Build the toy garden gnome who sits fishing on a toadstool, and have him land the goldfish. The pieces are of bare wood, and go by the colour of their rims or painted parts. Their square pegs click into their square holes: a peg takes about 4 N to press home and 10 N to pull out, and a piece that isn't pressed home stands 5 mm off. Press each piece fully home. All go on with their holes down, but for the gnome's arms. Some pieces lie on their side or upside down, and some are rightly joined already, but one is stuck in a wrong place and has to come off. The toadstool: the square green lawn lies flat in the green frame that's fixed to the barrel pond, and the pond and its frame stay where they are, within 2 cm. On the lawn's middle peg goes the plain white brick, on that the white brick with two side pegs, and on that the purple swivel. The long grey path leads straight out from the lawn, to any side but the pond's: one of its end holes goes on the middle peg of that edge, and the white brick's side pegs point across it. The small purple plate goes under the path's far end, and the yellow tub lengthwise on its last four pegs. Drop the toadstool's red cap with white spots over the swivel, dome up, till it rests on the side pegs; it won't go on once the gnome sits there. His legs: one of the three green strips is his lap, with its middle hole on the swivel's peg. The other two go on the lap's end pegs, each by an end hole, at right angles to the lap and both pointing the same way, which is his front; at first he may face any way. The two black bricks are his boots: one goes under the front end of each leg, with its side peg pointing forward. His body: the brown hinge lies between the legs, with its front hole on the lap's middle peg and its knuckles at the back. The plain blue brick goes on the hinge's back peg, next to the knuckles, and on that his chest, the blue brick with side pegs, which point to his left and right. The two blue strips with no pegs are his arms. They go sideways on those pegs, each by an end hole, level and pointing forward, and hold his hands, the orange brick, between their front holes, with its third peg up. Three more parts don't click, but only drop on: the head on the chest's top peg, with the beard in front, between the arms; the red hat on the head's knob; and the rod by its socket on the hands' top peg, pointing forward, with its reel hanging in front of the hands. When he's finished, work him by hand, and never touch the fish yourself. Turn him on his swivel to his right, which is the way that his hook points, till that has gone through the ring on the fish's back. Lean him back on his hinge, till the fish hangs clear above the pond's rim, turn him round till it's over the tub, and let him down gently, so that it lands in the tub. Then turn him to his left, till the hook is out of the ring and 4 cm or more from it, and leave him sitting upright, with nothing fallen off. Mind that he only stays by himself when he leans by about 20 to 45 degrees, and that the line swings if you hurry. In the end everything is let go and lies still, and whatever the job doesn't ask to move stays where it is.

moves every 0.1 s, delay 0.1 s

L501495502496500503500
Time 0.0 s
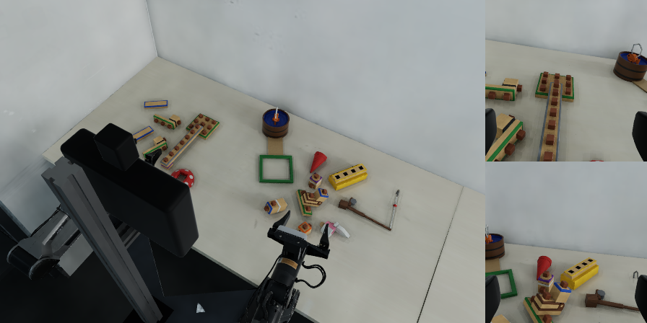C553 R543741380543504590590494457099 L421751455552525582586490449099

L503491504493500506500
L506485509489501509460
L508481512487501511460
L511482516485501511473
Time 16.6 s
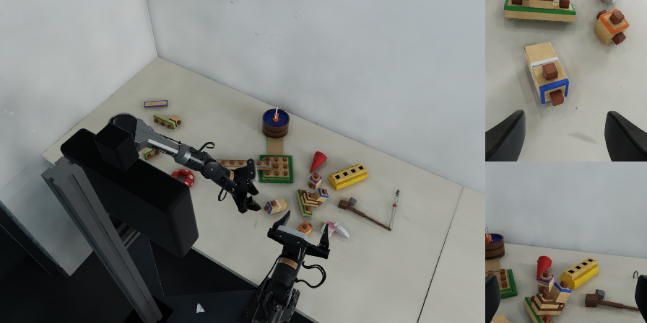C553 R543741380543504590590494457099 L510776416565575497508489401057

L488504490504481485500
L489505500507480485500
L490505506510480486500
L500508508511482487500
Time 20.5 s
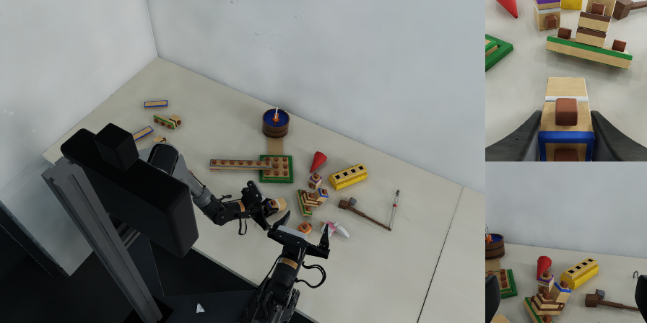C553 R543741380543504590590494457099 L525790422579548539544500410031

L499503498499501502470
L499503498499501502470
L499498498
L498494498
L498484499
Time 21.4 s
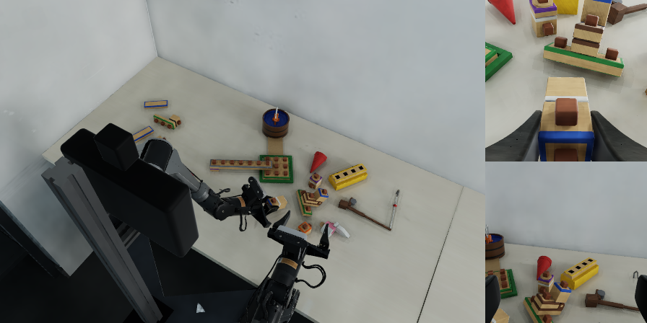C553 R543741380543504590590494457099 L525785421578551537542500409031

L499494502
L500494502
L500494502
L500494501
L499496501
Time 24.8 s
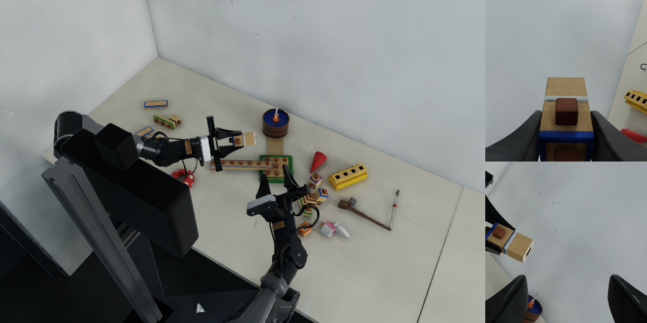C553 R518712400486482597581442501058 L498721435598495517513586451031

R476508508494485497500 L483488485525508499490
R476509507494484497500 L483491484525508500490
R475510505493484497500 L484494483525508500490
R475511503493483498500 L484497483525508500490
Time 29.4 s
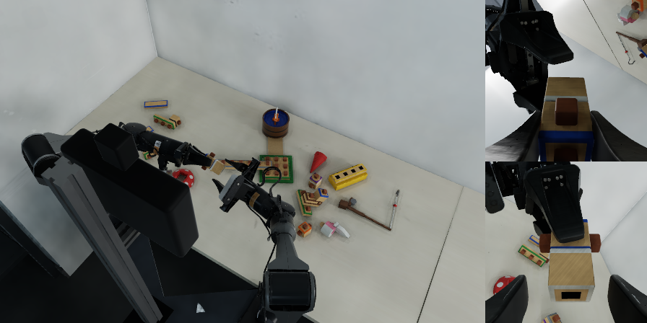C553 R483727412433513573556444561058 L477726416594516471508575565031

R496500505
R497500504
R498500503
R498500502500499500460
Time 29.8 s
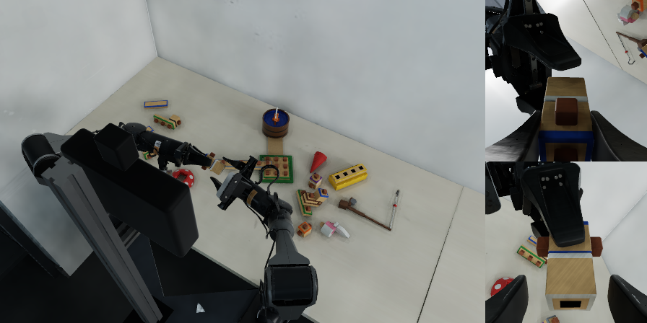C553 R482728414433513573556444561058 L477726416594516471508575565031

R499499501500499500460
R500499500500500500460
R499499498500499500470
R499499498500499500470
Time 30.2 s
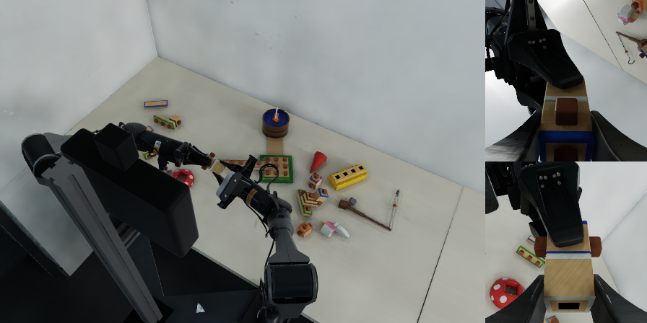C553 R482728415433513573556444561031 L477726416594516471508575565031

R499499498500499500470
R499499498
R499499498
R499499498
R499499498
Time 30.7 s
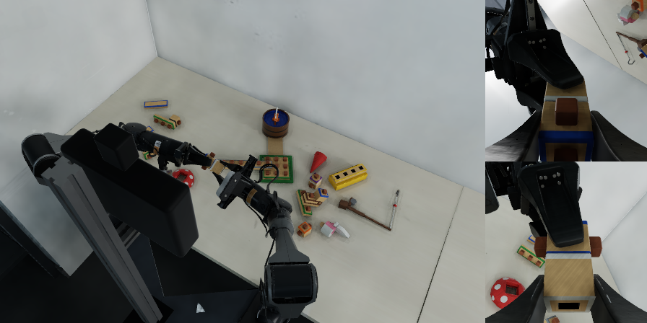C553 R482728415433513573556445562031 L477726416594516471508575565031

hold
hold
hold
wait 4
R501502500500501500490 L500499501
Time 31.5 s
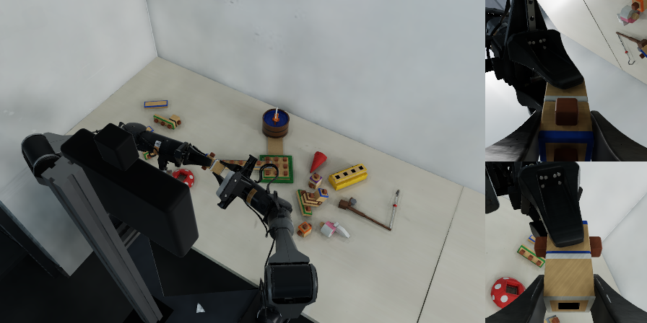C553 R482728415433513573556444562031 L477726416594516471508575565031

R504505501499502499490 L500497502500499499490
R505507502498503498490 L500496503
R506509503498503498490 L500495503
R507511503498504498490 L500495504500498498490
R508513504497504498490 L500494505
R509514504496505498490 L500494505
R509515504496505497490 L500494505500498498490
R510516504495505497490 L500493506500499500490
R511516505495505497490 L501493506501500502490
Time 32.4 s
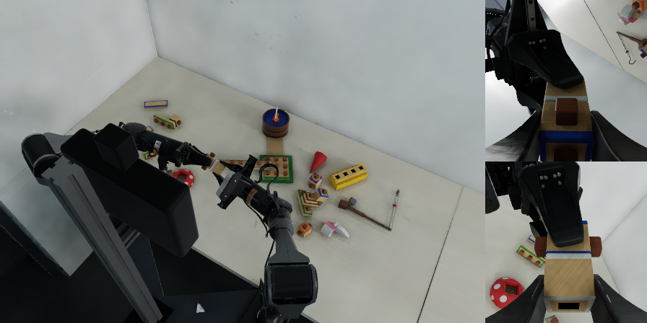C553 R482728415433513573556444561031 L477725416594516470508575566031

R511516505495505497490 L501494506499501500490
R510516505495506497490 L500494506497501496490
R510516504495505497490 L499494505497498493490
R509516504496505497490 L499494504498495492490
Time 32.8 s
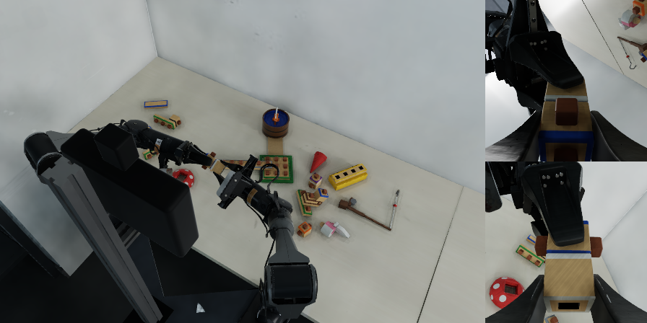C553 R482728415433513573556444561031 L477725416593516468509576565031

R509516504496505497490 L499494504499493494490
R509516504495505497490 L499493504502491497490
R509514504496505498490 L499492504503493501490
R508512504496504498490 L499491504503495503490
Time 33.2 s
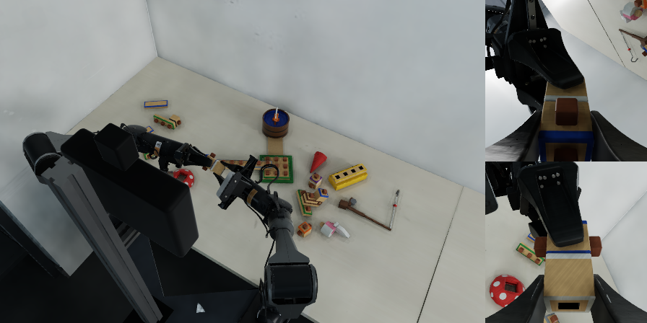C553 R482728415433514573555444561031 L477726416595514472508575566031

R507511503496504498490 L499490505500498501490
R507510504497504498490 L499490506499500497490
R507510504497504498490 L499490506499500496490
R507510504497504498490 L499490505500500496490
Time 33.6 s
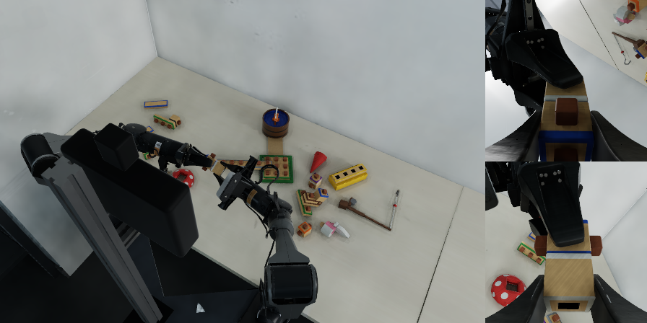C553 R482729415433514573556444561031 L477726416594517472506575566031

R508510504497504498490 L499490506500498497490
R508510504497504498490 L499490506500498497490
R508510504497504498490 L499490506500498497490
R508510504497504498490 L499490506500498497490
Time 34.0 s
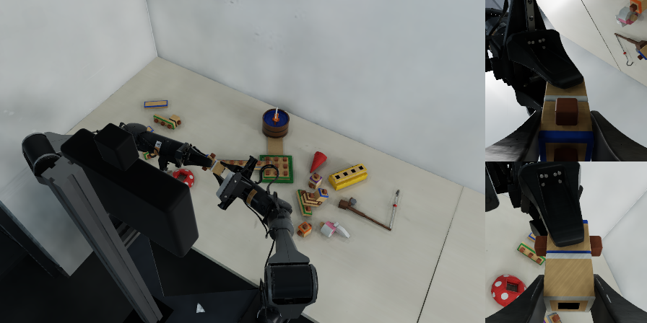C553 R482729415433514573556444561031 L477726416594517471507575565031

R508510504497504498490 L499490506500498497490
R508510504497504498490 L499490506500498497490
R508510504497504498490 L500490506500498497490
R508510504497504498490 L500490505500498497490
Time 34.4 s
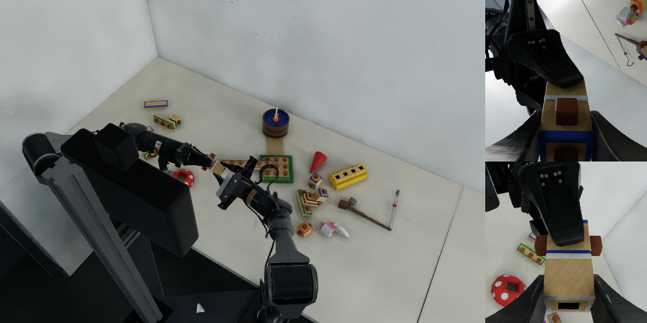C553 R482729415433514573556444561031 L477726416594516470507576565031

R508510504497504498490 L499490505500497497490
R508510504497504498490 L499490506500497497490
R508510504497504498490 L500490506500498497490
R505507503498502498490 L499492504
R503503501499501499490 L499494502500499498490
R506506502498502499490 L499492504
R508510504497504498490 L499490505500497497490
R508510504497504498490 L499490505500497497490
R509510504497504498490 L500490506501499500490
R509512504497504498490 L500490506502500502490
R509511504497504498490 L500490506500501500490
R509511504497504497490 L500491506498501496490
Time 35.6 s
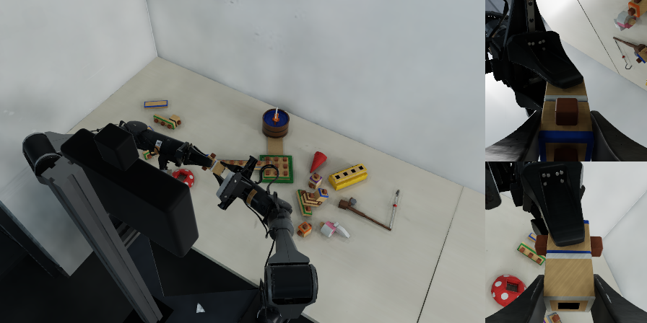C553 R482729415433514573556445561031 L477726416593519469506576565031

R509512504497504497490 L499491506498500493490
R508512504497504497490 L499491505498498491490
R508511503497504497490 L498491504498495491490
R508512503497503498490 L498491504499493492490
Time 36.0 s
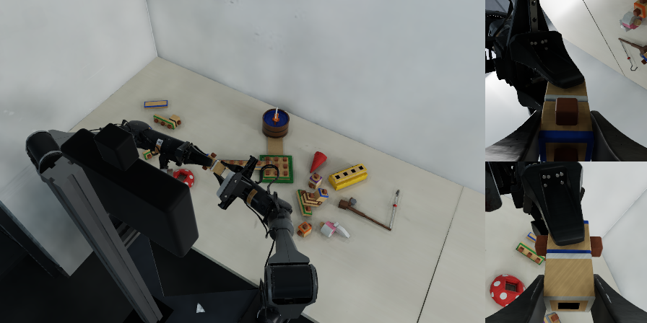C553 R482729415434514574556444561031 L477726417593515467510577564031

R508511503496503498490 L498490504501492494490
R508510503497503498490 L498489504502491496490
R508510503497504499490 L498489504503492499490
R508510504497504499490 L498488504504494501490
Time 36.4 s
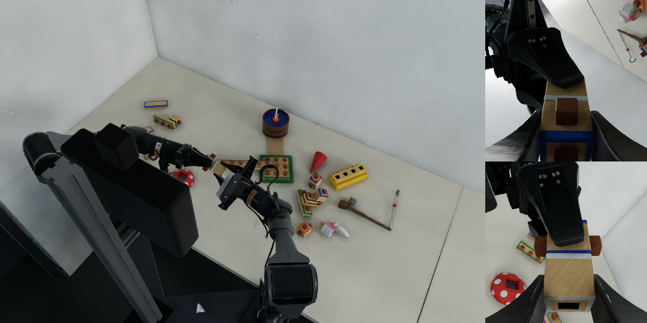C553 R482729415434515573555443561031 L477727416595514473508576565031

R508510504496504499490 L499488505503497502490
R508509504496504499490 L499488506502500503490
R508510504496504499490 L500489506501502502490
R508510504497504498490 L500489506501504500490
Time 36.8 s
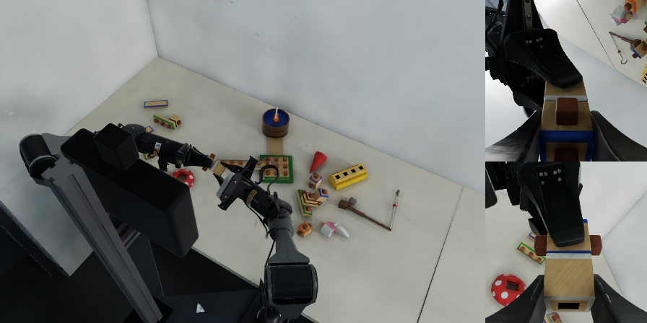C553 R482729415433514573556444561031 L477727416594519473503575566031

R508510504497504498490 L500490506499504496490
R508510504497504498490 L499490506498503494490
R508510504497504498490 L498489505499498493490
R507510503497503497490 L498489504501494493490
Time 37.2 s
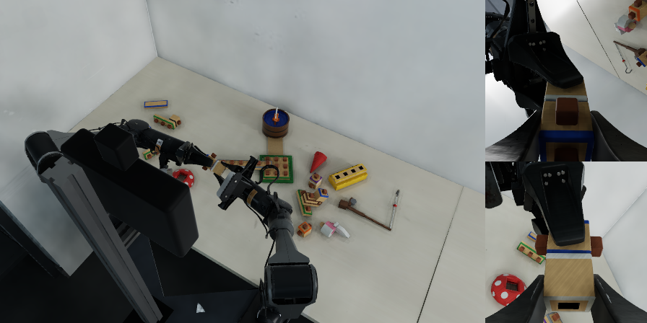C553 R482729415434514574556445561031 L477727416593519467507577564031

R507510503497503497490 L498490504501494494490
R507510503497503497490 L498490504501495495490
R507510504497503498490 L498489504501496496490
R507509504497504498490 L498489504501497496490
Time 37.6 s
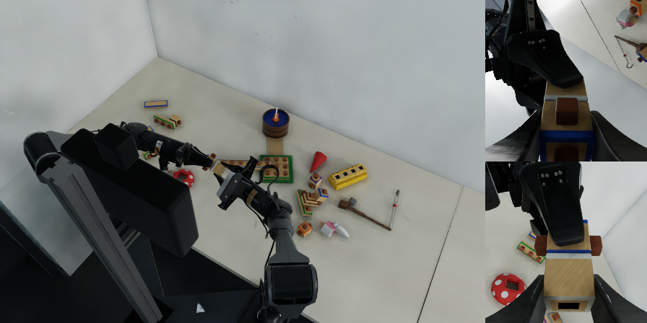C553 R482729415434514574556445561031 L477727416594517470507576565031

R507509504498504498490 L498489505501497496490
R507510503498503498490 L498489505501497496490
R507510503497503498490 L498489504500497496490
R507509503497503498490 L498489504500497496490
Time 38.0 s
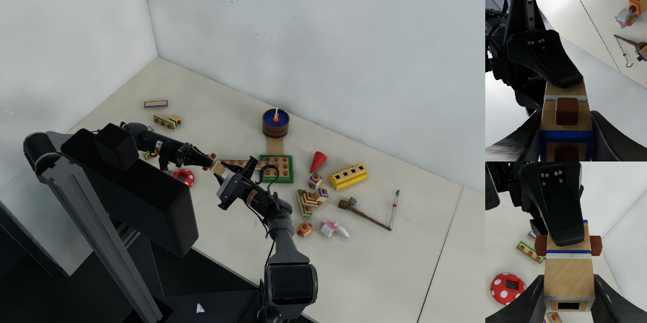C553 R482729415434514574556444561031 L477727416594517470507576565031

R507510503497503498490 L498489504500497496490
R507509504497503498490 L498489504500497496490
R507509504497504499490 L498489504500497496490
R507509504497504499490 L498489504500497496490
R507510503497503498490 L498489504500497497490
R504506502498502499490 L498491503500498497490
R501502501499501500490 L498493502500499498490
R501502501 L498493502
R504506502498502499490 L498491503500498497490
R506508503497503498490 L498489504500497497490
R507509503497503498490 L498489505500497496490
R507510503497503498490 L499489505501498498490
R508510504497504498490 L499489506
R508510504497504498490 L499488506500499498490
R508511503497504498490 L499489506499500497490
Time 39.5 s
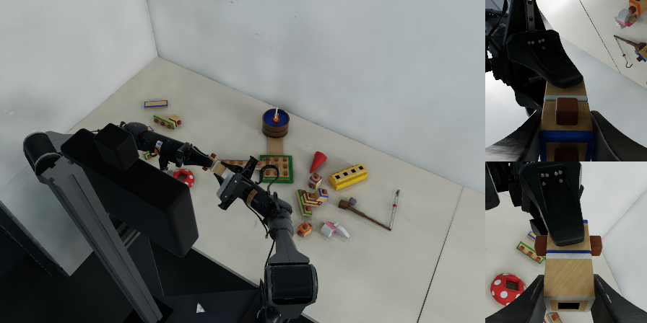C553 R482729415434514574556444561031 L477727416594518470507576565031

R508511503497504498490 L498489506499499495490
R507510503497503498490 L499489504499498494490
R499503501 L499489497499500493490
R494491501503497501490 L498493494499499495490
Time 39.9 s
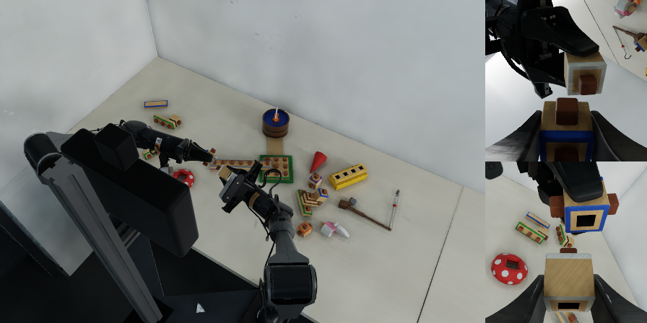C553 R486735415439521577558446561031 L477725420595515474507576565031

R495489501503497502490 L497497493
R495489501503497502490 L496499493500499499490
R496491501502498502490 L497501495501498502490
R498495500 L498502496502499503490
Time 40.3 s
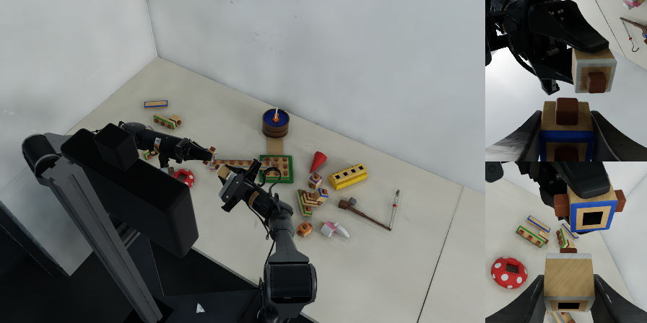C553 R485733416438520576557445561031 L477723419596511475509575566031

L498502497501500504490
L498502497501502504490
L499500497500503503490
L499500498499504502490
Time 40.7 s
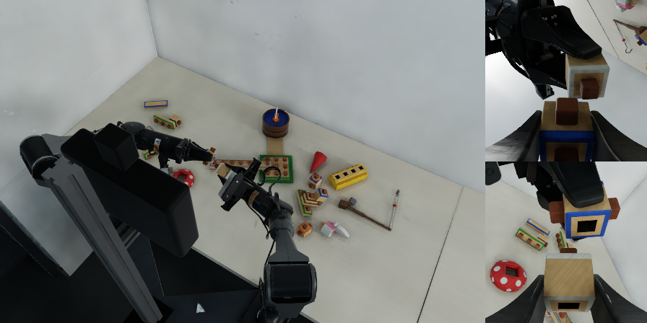C553 R485733416437519576557445561031 L477723419596515476505574567031

L498500497498504500490
L498501496498505499490
L498501494499503499490
L498501494499501498490
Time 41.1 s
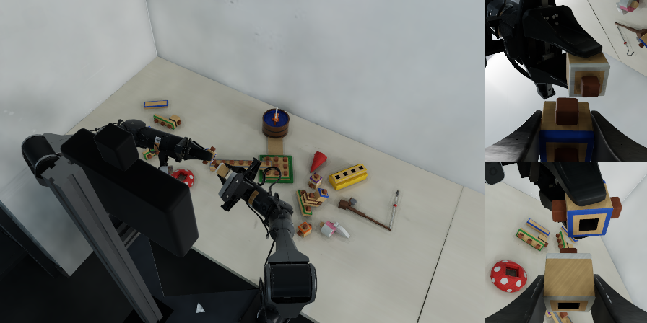C553 R485733416437519576557445561031 L477723419595515474507575566031

L498501495
L498502496
L498502496
L498503496
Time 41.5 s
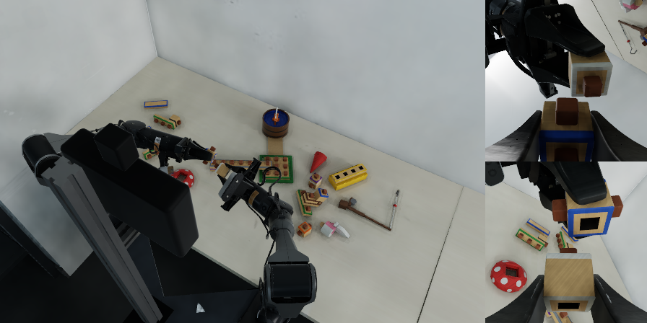C553 R485733416437519576557445561031 L477723419596513474508575566031

L498503496
L498502497
L499501498
hold
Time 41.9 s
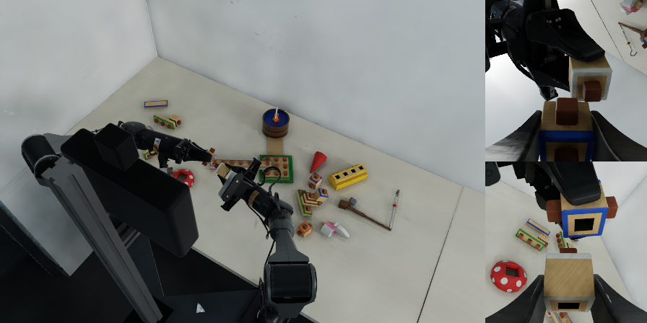C553 R485733416437519576557445561031 L477723418595513473508575565031

hold
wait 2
L490498506500498501490
L481495512500497501490
R510500501501503499490 L486496524500490501490
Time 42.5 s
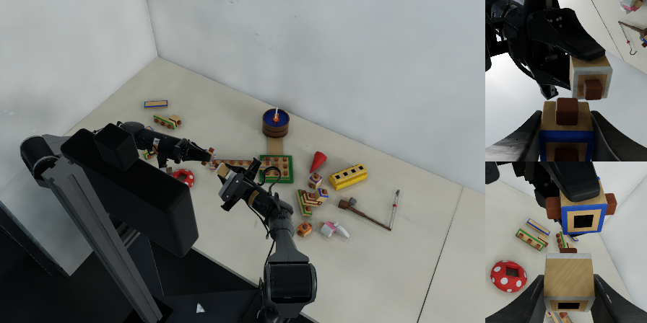C553 R485733416437519576557445561031 L476723420596513475507575566031

R521500501502505499490 L495498529499485500490
R532495507502510499490 L505500533498482501490
R536491512503514499490 L510501538497480502490
R534489515502515499490 L511500535497482502490
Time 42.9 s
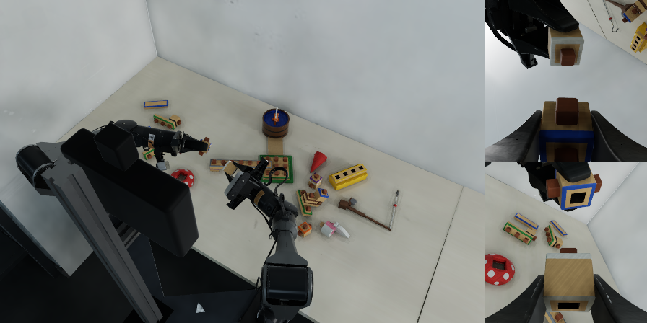C553 R491732417443518580561444556031 L474722429599513491496576565031

R537486518502517499490 L513501534496483502490
R542484519503519499490 L514503535496483503490
R539485517502518500490 L513504533496485504490
R541484515502519500490 L513507532496485506490
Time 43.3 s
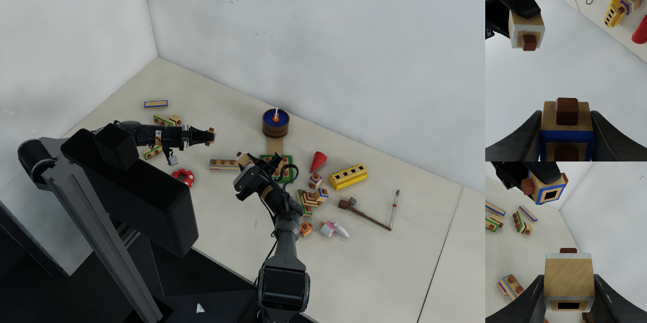C553 R502727422457516589569442544031 L477724439598517510481578559031

R543483514502520500490 L514509531495485507490
R540484512502519500490 L513510527495486507490
R542484509501519501490 L513514525495486508490
R544483507501520502490 L513517523494487509490
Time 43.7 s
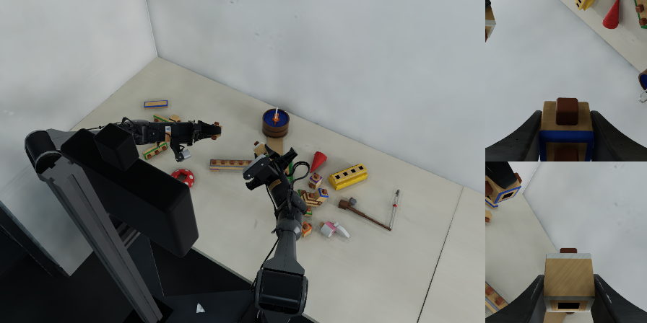C553 R514723427475514596577443528031 L481728448594526524465579550031

R540484506501518502490 L511516520495489509490
R541484503500519503490 L511519517494489511490
R543484501500520503490 L511523514494489512490
R538486500499517502490 L510520511494490511490
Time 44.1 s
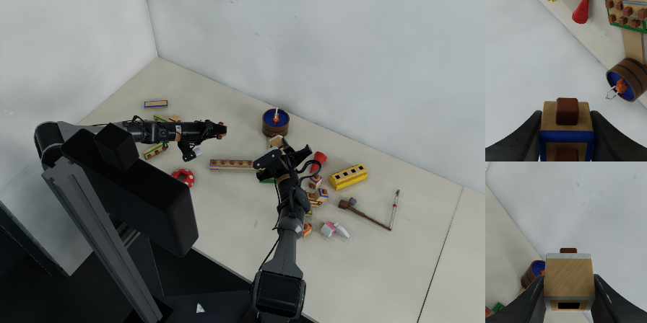C553 R526717428493513599583445512031 L484735454586538534450577539031

R540486497499518504490 L509524507494491513490
R542486494498520505490 L510528504493490514490
R535489494499517505490 L508522503494493512490
R536489490498518507490 L507527499494493515490
